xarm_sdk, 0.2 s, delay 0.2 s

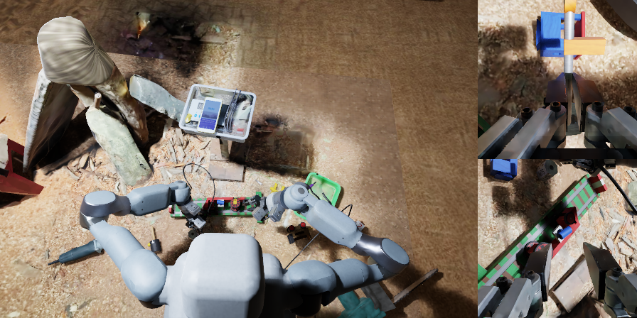R 318 -55 347, 6 62 -78, 53 65 55, 31. L 224 166 150, -47 -26 -84, -74 64 21, 7. Camera 25 -30 1568, 40 1 -92, 3 -100 0
right.set_servo_cartesian([318.0, -54.5, 346.9, 144.7, -17.0, 152.4])
right.set_gripper_position(261)
left.set_servo_cartesian([224.5, 166.0, 149.6, 166.0, -29.8, -124.1])
left.set_gripper_position(61)

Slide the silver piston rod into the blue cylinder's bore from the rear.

right.set_servo_cartesian([330.0, -56.2, 354.1, 148.6, -17.5, 155.4])
right.set_gripper_position(248)
left.set_servo_cartesian([253.5, 125.8, 182.5, 158.5, -33.7, -110.1])
left.set_gripper_position(0)
